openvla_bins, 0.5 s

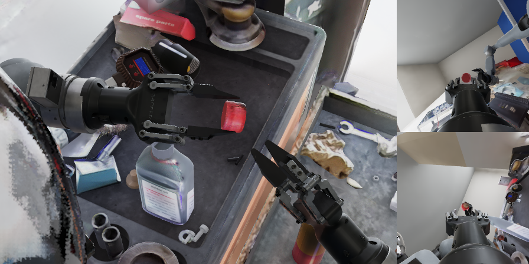R 82 22 667, -66 -75 4, -13 16 98, 73. L 38 -23 672, 97 8 -24, -13 97 -19, 43. Camera 790, 0 -62 -79

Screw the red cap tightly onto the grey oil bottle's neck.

109 104 131 175 135 134 181 128 128 128 128 128 128 0
